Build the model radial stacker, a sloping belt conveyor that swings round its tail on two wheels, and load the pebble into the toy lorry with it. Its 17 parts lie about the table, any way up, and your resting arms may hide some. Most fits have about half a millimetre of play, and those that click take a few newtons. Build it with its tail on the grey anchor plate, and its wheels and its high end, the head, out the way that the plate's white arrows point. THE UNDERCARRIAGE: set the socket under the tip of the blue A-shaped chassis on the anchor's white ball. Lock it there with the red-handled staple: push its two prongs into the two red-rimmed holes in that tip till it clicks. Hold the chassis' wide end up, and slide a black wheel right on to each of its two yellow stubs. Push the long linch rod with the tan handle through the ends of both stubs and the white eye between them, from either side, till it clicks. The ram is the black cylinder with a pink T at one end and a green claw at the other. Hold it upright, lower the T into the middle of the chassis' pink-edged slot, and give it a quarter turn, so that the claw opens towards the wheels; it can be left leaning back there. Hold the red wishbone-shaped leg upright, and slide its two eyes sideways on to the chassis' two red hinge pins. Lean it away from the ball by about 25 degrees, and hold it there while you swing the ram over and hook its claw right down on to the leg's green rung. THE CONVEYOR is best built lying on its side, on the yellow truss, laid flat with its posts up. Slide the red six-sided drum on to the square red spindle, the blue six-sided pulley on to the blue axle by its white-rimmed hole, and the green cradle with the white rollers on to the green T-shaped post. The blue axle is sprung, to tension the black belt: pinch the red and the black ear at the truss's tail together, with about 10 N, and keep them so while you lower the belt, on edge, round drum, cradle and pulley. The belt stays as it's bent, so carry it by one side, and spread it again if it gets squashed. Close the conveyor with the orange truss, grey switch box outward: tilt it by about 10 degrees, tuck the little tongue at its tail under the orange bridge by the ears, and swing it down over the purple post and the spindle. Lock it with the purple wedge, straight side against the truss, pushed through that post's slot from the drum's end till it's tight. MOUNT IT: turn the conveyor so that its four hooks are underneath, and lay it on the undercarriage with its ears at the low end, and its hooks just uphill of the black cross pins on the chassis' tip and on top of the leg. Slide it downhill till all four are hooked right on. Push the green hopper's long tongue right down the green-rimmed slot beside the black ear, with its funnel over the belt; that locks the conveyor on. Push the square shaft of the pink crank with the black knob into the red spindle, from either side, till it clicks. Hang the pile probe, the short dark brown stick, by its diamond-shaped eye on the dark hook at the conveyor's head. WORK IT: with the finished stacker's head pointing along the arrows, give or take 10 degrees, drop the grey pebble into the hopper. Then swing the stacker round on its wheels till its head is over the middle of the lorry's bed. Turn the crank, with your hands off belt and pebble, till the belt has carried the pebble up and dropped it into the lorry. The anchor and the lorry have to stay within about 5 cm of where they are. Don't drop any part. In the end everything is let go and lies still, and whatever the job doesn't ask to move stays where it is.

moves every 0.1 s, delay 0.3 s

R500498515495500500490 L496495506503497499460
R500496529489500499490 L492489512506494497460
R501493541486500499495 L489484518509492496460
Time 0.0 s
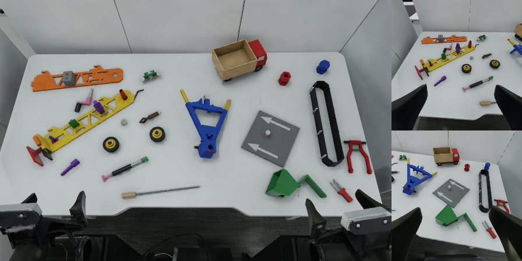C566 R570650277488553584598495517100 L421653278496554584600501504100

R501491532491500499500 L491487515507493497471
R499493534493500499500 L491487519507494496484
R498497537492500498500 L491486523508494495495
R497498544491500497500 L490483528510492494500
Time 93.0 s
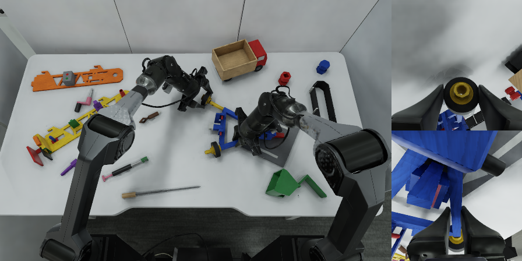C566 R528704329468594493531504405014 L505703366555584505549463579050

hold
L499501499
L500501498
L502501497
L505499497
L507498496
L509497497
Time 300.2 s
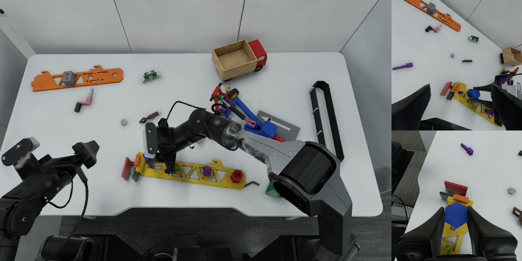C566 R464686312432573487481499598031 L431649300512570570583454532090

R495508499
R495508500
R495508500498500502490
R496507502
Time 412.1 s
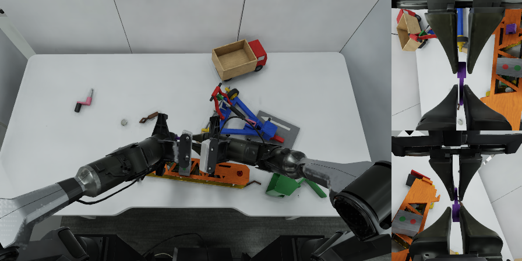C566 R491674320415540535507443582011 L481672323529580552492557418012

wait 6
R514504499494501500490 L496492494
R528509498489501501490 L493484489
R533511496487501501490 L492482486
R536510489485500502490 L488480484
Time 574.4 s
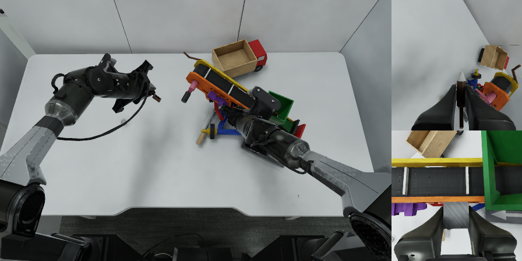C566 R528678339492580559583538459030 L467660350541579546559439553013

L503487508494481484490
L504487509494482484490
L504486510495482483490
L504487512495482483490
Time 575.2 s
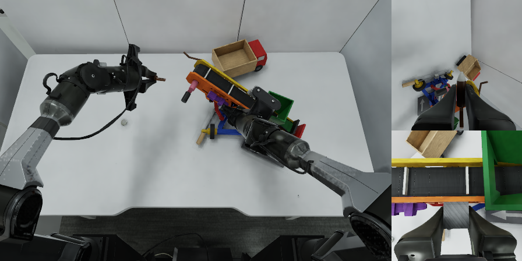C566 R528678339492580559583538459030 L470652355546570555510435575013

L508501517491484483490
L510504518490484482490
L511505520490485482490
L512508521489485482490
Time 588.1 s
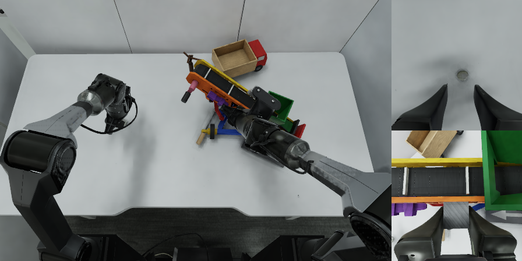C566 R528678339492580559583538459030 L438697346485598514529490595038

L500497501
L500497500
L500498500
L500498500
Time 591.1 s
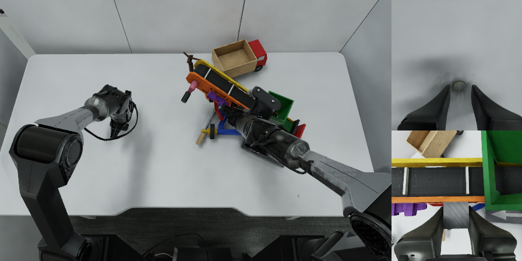C566 R528678339492580559583538459030 L438707349485597521525483595030

L499501500500500500481
L499501500500500500481
L500501499500500500481
hold
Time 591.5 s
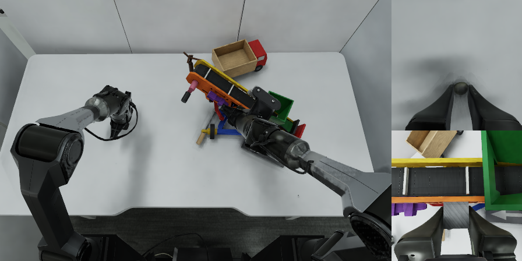C566 R528678339492580559583538459030 L437708349484597520525484596020

hold
hold
hold
R500500500500500500514
R500500500500500500512
R500500500500500500510
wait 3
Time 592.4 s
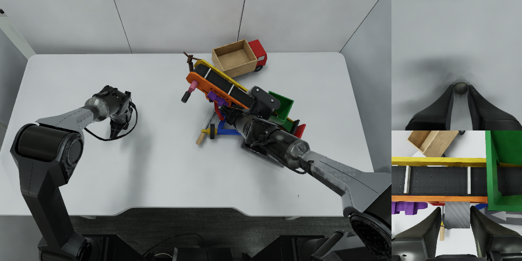C566 R528678339492580559584538461040 L437708349484597521525484595020

hold
hold
hold
hold
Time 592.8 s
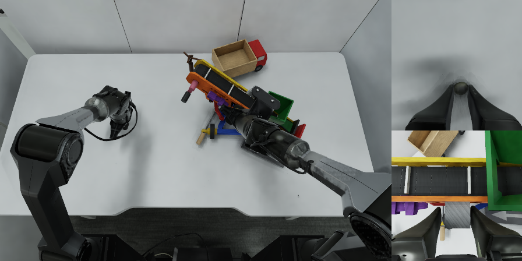C566 R528677339491580559583538460040 L437708349484597521525484595020

R502489492 L500487499
R504479484 L500473499
R508470476500498500500 L511471491499497495490
R513468471 L522471485500494490490
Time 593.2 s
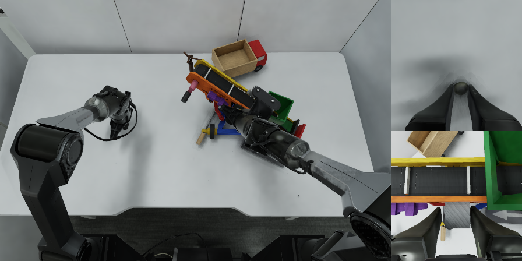C566 R528677339491580559583539460040 L437708349484597521525484595020

R512476474499497500500 L524478487501493489490
R519479478499498501540 L526483480500494489490
R526480480500499501540 L528484475500495489490
R531478480501500502535 L530483470499495488490
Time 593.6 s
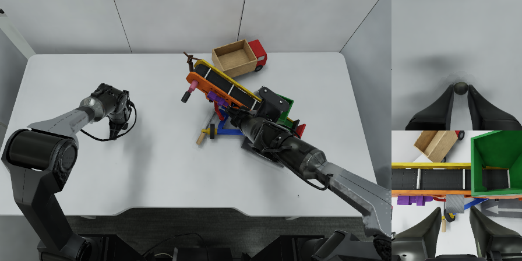C566 R531668333491579560583539461040 L439703345488598518519484597020

R523485486500501502516 L523485481501496490490
R524486486501502502506 L523488480500495490490
R528486485501502502500 L525490477499495490490
R535483482502503502500 L529492471498494489490
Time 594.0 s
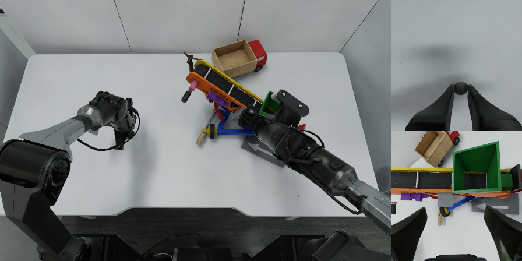C566 R538661326490579561584540462087 L447700335497599514512486598020

R525488487 L523492482499495491490
R525489485501502502500 L522499487498494492490
R528489482502503503500 L523506490496493492490
R533486477503503503500 L527513487493492492490
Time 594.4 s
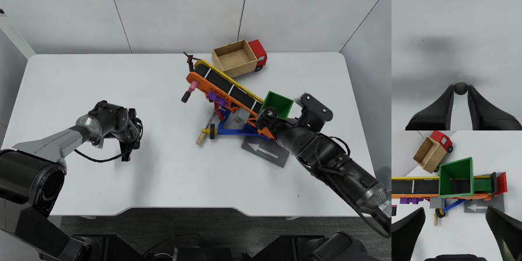C566 R548656322490577563582542461090 L453699326505599510505490599020

R523490483502502502500 L521510491495494494490
R521492480503502501500 L513504497498496496490
R522493478503502502500 L507498503
R524492476503502502500 L505497505
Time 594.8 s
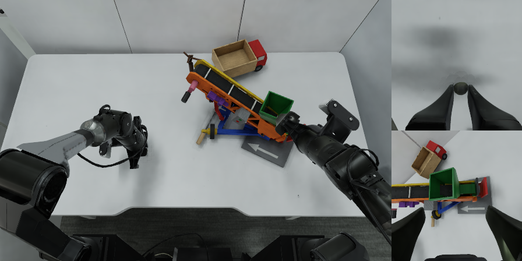C566 R557652317491575565579545459090 L459702320512599504497497600020

R520493478503501502500 L505497505
R512496480502499501500 L504497505
R506499481502497500500 L504497504
R502500483501496500500 L503497504
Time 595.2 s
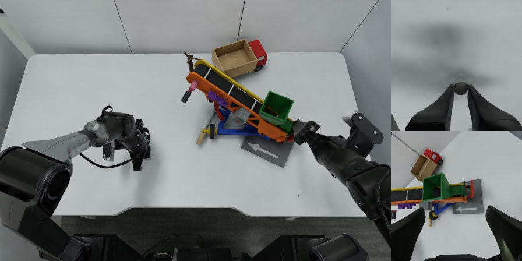C566 R565649310493573568577547458090 L460703319513599502495498600020

R501500486501496500500 L503497503
R500499488501497500500 L502498503
R500499490501497501500 L501498502
R500500490501497501500 L501499502
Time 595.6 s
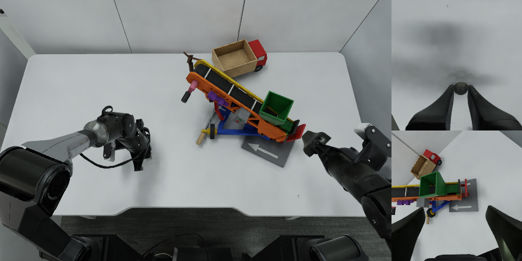C566 R568648304492571570579548461090 L461703319514599503494498600020

R500500490501497500500
R498500492501497501500
R498499495
R498499497
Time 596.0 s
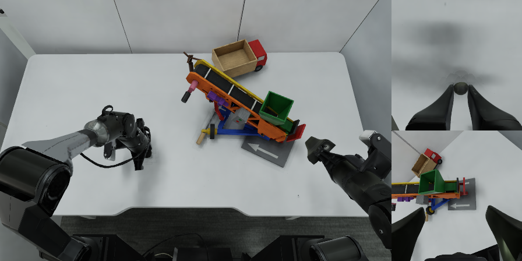C566 R569648301490570570580548463090 L461703320514599503495498600020

R497499498
R498499499
R498499499
hold
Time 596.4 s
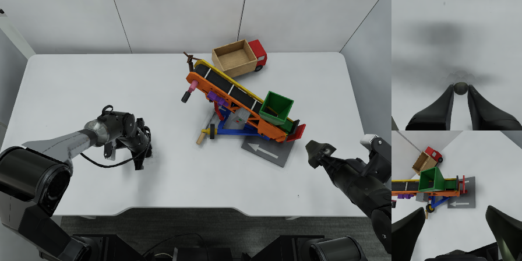C566 R569648300489570570580548464090 L461703320514599503495497600020

hold
hold
hold
hold
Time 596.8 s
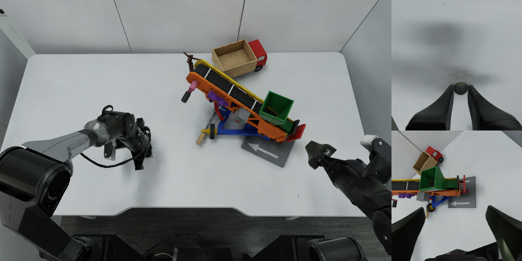C566 R569648299489570570580548465090 L461703320514599503495497600020

L499504500
L499508500
L500509499
L499510498
L498511497
L498510495
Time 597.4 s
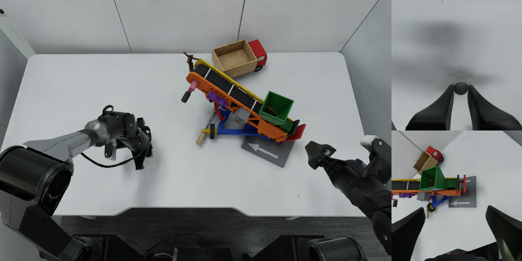C566 R569648299488570570580549465090 L462703321515599504494497600020

L497510495
L497510494
L497509494498502501490
L497507494
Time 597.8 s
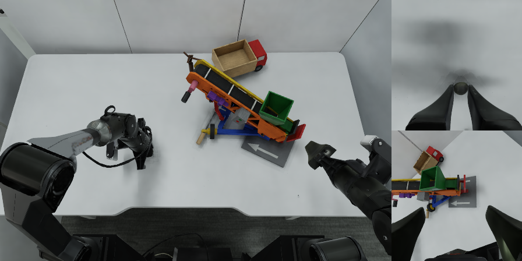C566 R569648299488570570580549465090 L462705322515599505493496600020

L497505495
L497504495
L497505495
L498504495
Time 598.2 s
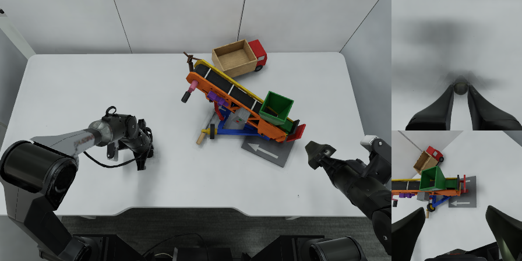C566 R569648299488570570580549465090 L462707322515599505494496600020

L498504495
L498504495
L498504496
L498503496
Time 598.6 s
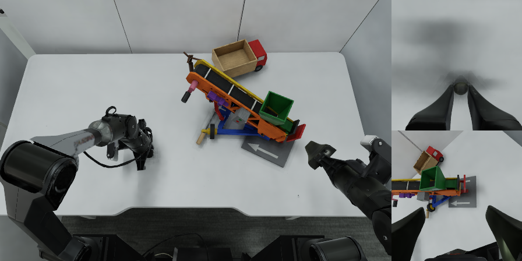C566 R569648299488570570580549465090 L462707322515599505495496600020

L498503496
L498503496
L498503496
L498503496
L498503496
L498503496
L498503496498500500514
L499503496498500500512
L499503496498500501510
L501498502
L502496505
L501496505
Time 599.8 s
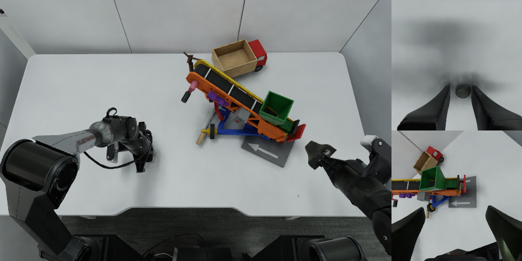C566 R569648299488570571580549465090 L461709319514599502495499600031

L501496505
L501496505
L501497504
L501498502
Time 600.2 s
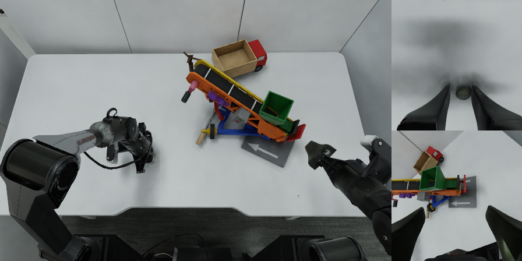C566 R569648299488570571580549465090 L461709319514599502495499600031

L500498501
hold
L498485500
L496471499
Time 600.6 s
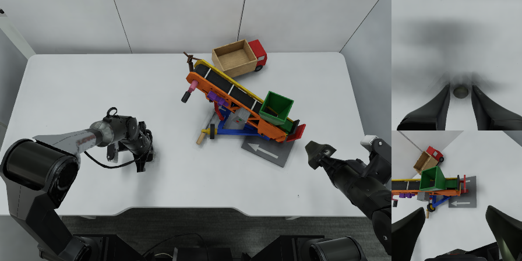C566 R569648299488570571580549465090 L461709320514599503495498600031

L495469498501504501500
L494474497502508502500
L495486496504515504506
L496494496505520506507
L498498496506523507500
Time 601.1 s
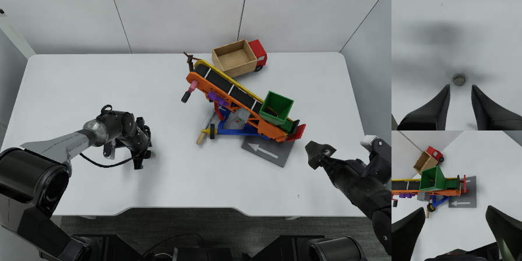C566 R569648299488570571580549465090 L461701320514599504497496600031

L499500495506525508500
L499501495507525507500
L499501495507525507500
L500500497507525507500
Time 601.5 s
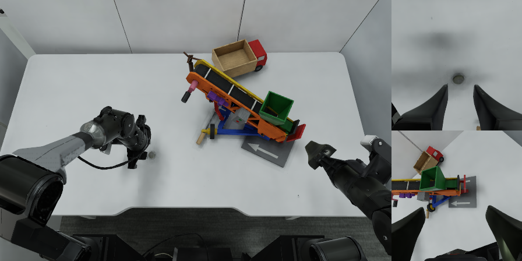C566 R569648299488570571580549465090 L459698320510599508516491598037

L502499497507525507500
L502499498507525507500
L502499498507525507500
L503499498507526507500
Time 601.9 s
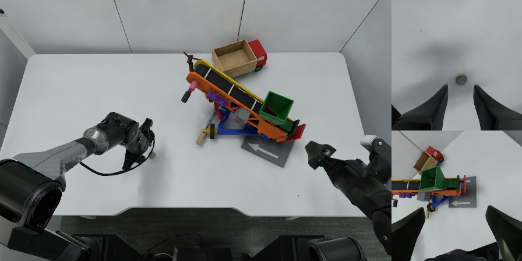C566 R569648299488570571580549465090 L459698319505599513542487590037

L504499498507526507500
L504499498507526506500
L505498499507525506500
L504499499505518504500
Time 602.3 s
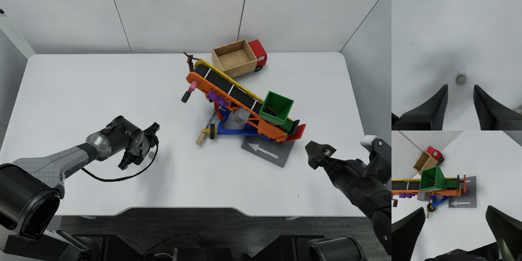C566 R569648299488570571580549465090 L459697318501598519565485575037

L502500499503510503500
L501501498501505501500
L501502497500503500500
L501502497
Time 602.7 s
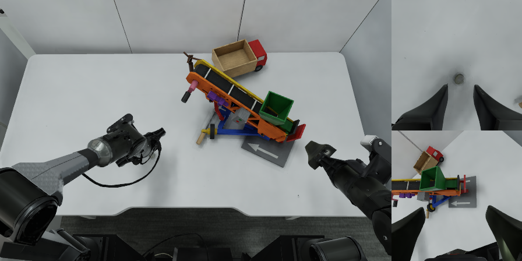C566 R569648299488570571580549465090 L460696319501597525581485557037

L501502497
L501502498
hold
hold
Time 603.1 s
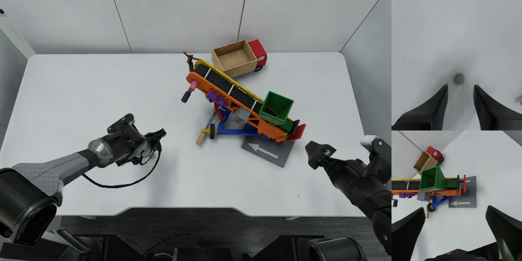C566 R569648299488570571580549465090 L460696319501597525582485555037

hold
R495500502497502504460 L494486500503500499540
R489501503494504509460 L487473501505500498540
R486501504493505511461 L483467502506500497539
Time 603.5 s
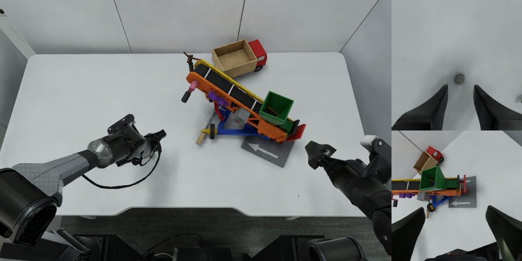C566 R569648299488570571580549465090 L460696318501597526583485554037

R478500508490504512481 L478465500506499498520
R472499512487502512493 L475465496506499498508
R470498513487501511500 L476467494506499498500
R465499514486500510500 L476469492506499499500
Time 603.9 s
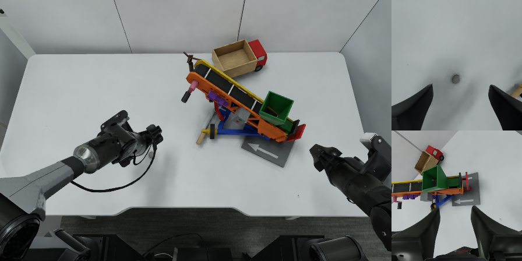C566 R566648300485571568574554460041 L458688319506594533583477551086

R461500514485499509500 L476469491506499499500
R459501515485499508500 L475469490506499499500
R457503514485499506500 L475469487507500499500
R456505513486499505500 L476470484508500499500
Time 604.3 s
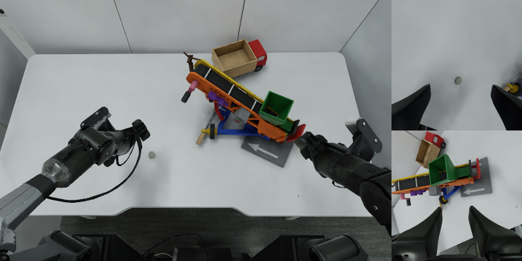C566 R557647305477577559567557453038 L451676318509591541582470549090

R456506512486499504500 L476471483508500500500
R456508510487499503500 L477473481508500500500
R455510509487499502500 L478474479509500500500
R455510508488499502500 L478474477509501501500
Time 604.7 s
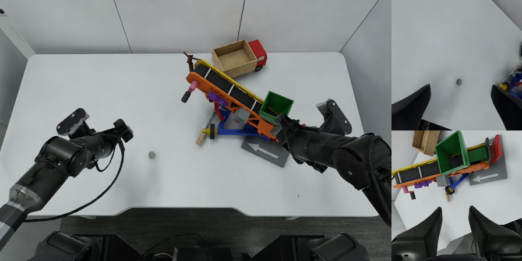C566 R543648311470583547564554446038 L444665314511586551581463545090

R456512507488500501500 L479476474510501502500
R456514505488500500500 L480477472511501502500
R456515504488500500500 L482479471511501502500
R457517502489500499500 L488487480506500502500
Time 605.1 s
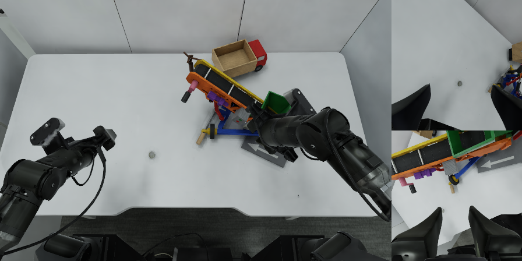C566 R529651315467587536563549440038 L437656308512578561581457539090

R457518501490500499500 L495495489
R458519500490500499500 L498501496
R458521500490500498500 L498501498
R459522499490501498500 L498501499
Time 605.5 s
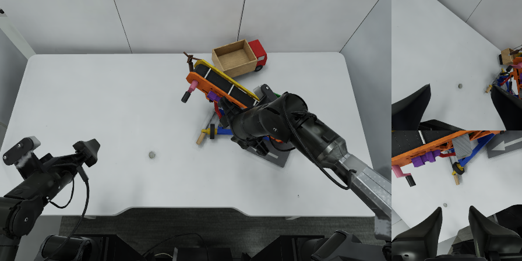C566 R515655318466590527563543435038 L432649300512570571582453532090

R459523498491501498500 L497501499
R461525497491501498500 L498501500
R461526496492501497500
R462527495492502497500
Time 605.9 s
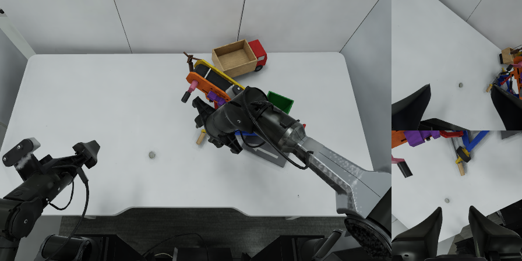C566 R501661319467593519563536432038 L432649300512570570583454532090

R463529495492502497500
R465531496492503497500
R466531496492503497500
R467533496493503497500
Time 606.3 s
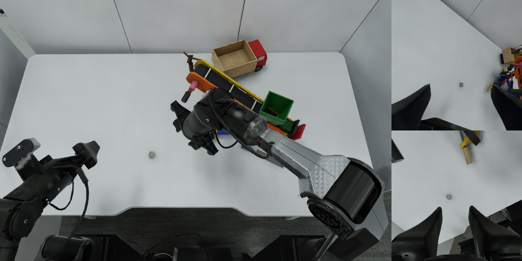C566 R489670320469594513563531428038 L432649300512570570582454533090

R468533496493503497500
R471532496493503497500
R480524495495502497500
R485521495495502497500
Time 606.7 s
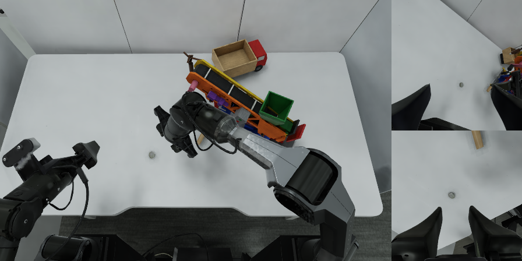C566 R477679321470595508561525425038 L432649300512570570582454533090

R488519496496502498500
R488519497496503498500
R490518497497502498500
R491515496497502498500
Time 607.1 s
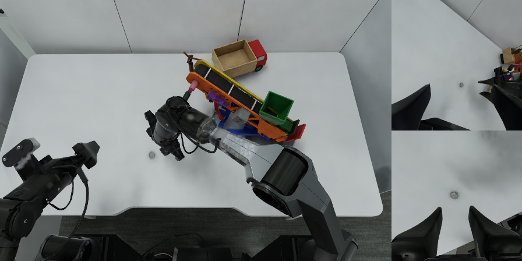C566 R471687321471596505559522423038 L432649300512570570582454533090

R493512496497501498500
R494510496497501498500
R494509496497501498500
R494510495497501498500
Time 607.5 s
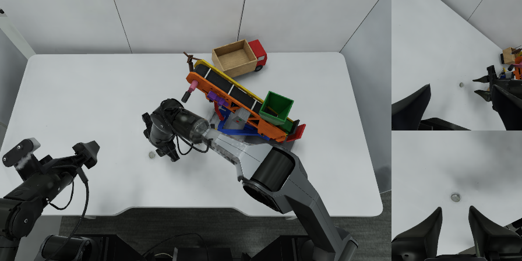C566 R468692322472596504557520421038 L432649300512571570582454533090

R495510495497501498500
R496508494498501498500
R498506493
R499503493
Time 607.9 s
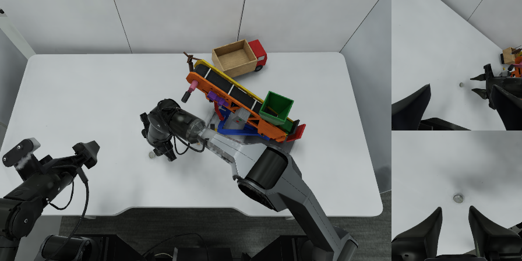C566 R466695323472596503556519420038 L432649300512571570582454533090

R500503494
R500503495
R500503495
R500503495
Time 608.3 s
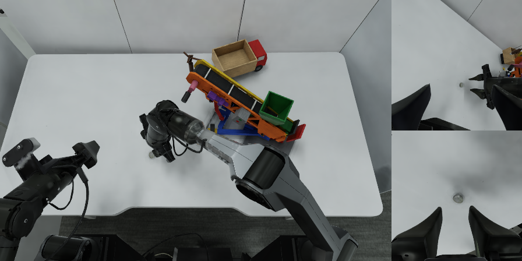C566 R465696323473596503556518419038 L432649300512571570582454533090

R500502497
hold
hold
hold
hold
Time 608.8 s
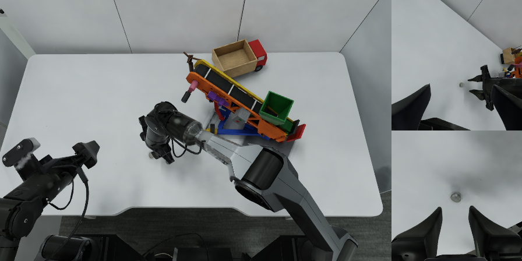C566 R465696321474596502556517419038 L432649300512570570582454533090

R497509500
R495517500500499501500
R495517500
R494517501
R495516500
